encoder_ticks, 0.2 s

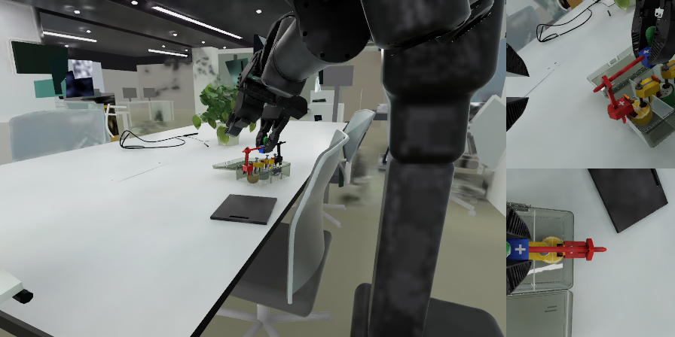R joints -118 -33 134 -116 -99 24 -1, 411 -17 106, 17 48 -86, 94 -33 0, 20. L joints -53 81 -69 -140 -42 11 -36, 445 150 192, 68 -43 -60, -18 69 -70, 21. Camera 89 833 297, 38 -89 -28, -92 -39 -1
700,1676,3572,727,927,2322,2034,20,1442,2965,1260,458,1568,2173,1636,21

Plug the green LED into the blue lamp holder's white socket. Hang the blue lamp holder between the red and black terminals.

704,1688,3566,737,919,2321,2031,8,1442,2965,1260,458,1568,2173,1636,22
